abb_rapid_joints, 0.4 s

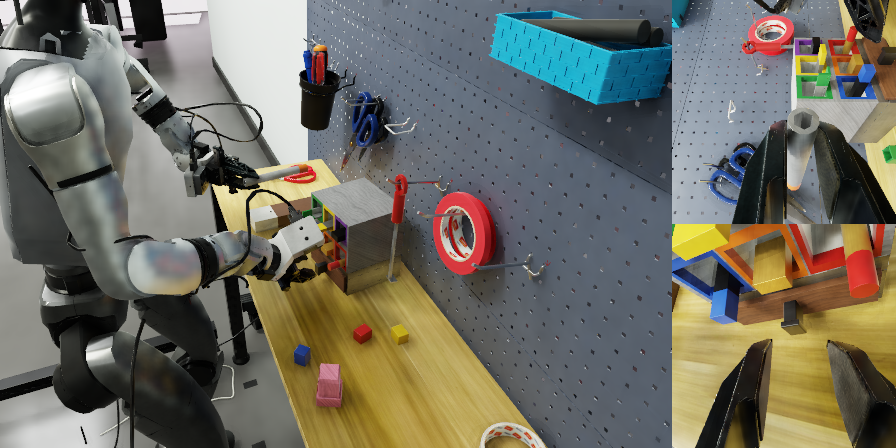R joints -26 -18 46 15 59 10 -18, 285 0 50, 66 45 -59, 24 -88 -40, 33. L joints -11 66 -54 15 53 -16 61, 218 144 150, 67 -74 0, -1 -1 -100, 15. Camera 162 -711 605, 20 81 -55, 97 -24 0
T_ROB_R: MoveAbsJ [-26.1,-17.9,46.3,15.4,59.3,9.9,-17.6], vmax, fine, tool0;
T_ROB_R: g_MoveTo 32.5;
T_ROB_L: MoveAbsJ [-11.1,65.6,-54.0,14.6,53.3,-16.3,61.4], vmax, fine, tool0;
T_ROB_L: g_MoveTo 14.8;

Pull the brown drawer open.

T_ROB_R: MoveAbsJ [-29.0,-15.8,45.7,22.1,60.7,10.4,-13.1], vmax, fine, tool0;
T_ROB_R: g_MoveTo 33.2;
T_ROB_L: g_MoveTo 0.0;
